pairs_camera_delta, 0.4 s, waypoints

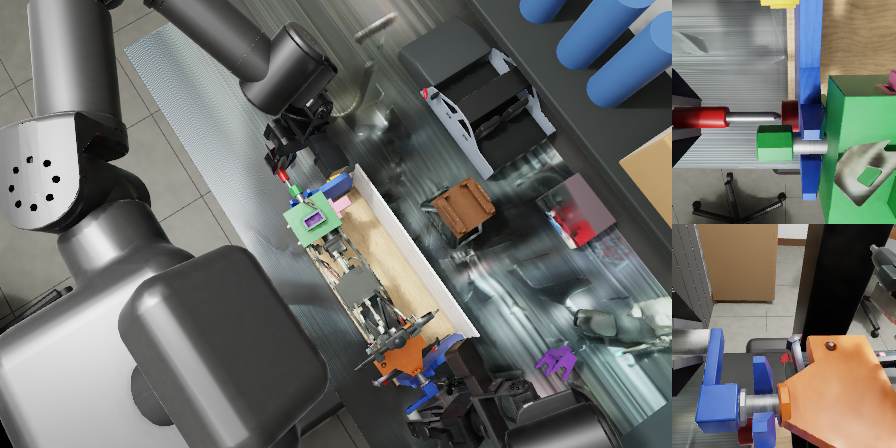R 147 347 824, -65 34 68, 62 -28 73, 19. L -117 -120 950, -34 47 82, -74 40 -54, 16. Camera 1026, 0 -19 -98

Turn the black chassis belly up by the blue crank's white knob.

R: position x=+0 y=+0 z=+0 grip=-19 | L: position x=+5 y=+7 z=-1 rotation rx=+0.0 ry=+0.1 rz=+0.2 grip=-16
